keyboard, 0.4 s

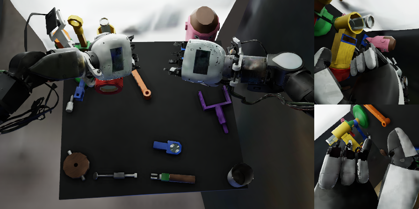R 80 712 372, -33 94 -13, 94 30 -16, 42, tips 41 100 63, 44 32 69, 24 70 -1, 38 69 -17, 50 68 -32. L -122 684 388, -15 96 25, 93 5 37, 52, tips 21 -106 78, 21 -26 80, 20 -72 15, 37 -71 4, 53 -69 -8. Camera 854, 0 93 37, 100 0 0

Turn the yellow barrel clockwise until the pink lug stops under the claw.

R> x3 L> a7 w1 e1 z6
